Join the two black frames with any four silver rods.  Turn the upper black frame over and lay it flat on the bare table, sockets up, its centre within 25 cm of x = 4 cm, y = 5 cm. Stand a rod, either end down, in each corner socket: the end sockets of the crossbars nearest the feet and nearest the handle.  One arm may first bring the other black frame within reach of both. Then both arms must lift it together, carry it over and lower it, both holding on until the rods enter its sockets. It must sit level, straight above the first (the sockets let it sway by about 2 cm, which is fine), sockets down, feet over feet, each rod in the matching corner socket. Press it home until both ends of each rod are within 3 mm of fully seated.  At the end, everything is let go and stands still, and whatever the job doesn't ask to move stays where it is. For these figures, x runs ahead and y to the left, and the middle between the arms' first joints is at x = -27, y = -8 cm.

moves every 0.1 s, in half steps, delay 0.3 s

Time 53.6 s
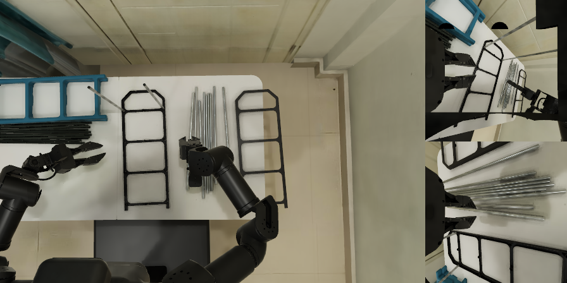C585 R478848284491595529400492496023e530758209 L396826272565571528539500408026e323776177

R503514499469510492500
R498506506481506497500
R500502507483504496500
R502502501480506494500
R500498504488504497500
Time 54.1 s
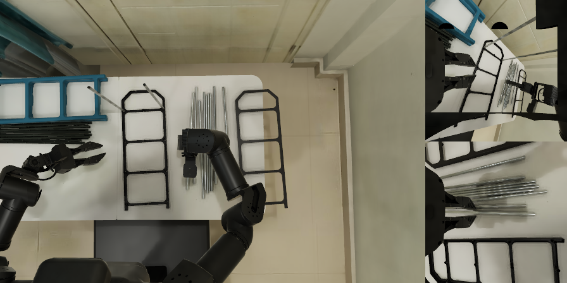C585 R478851284498600509400497504020e520758220 L396826272565571528539500408026e323776177

R500498504
hold
hold
hold
R500504500
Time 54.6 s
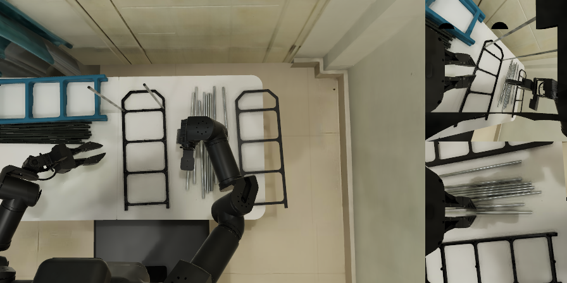C585 R478852284500600500400500506020e514756226 L396826272565571528539500408026e323776177

R499510502
R498514499
R498514499
R500514500
R500510500
R502506501
